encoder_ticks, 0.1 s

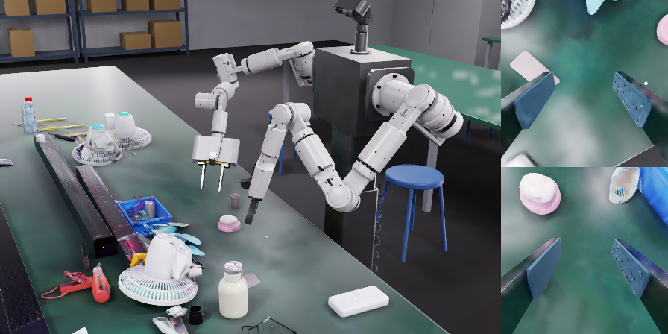R joints -24 54 12 -95 70 58 -6, 456 -195 93, 29 44 -85, 88 -47 6, 53. L joints -128 -93 140 -111 -25 120 -34, 449 199 157, 23 -14 -96, -50 -86 0, 63. Camera 991 1675 880, -32 -88 -34, -94 34 0
1770,2665,2190,967,2845,2708,1983,53,597,990,3640,785,1759,3418,1658,63

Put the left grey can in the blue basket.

1767,2614,2158,874,2894,2705,1936,54,597,990,3640,785,1759,3418,1658,63
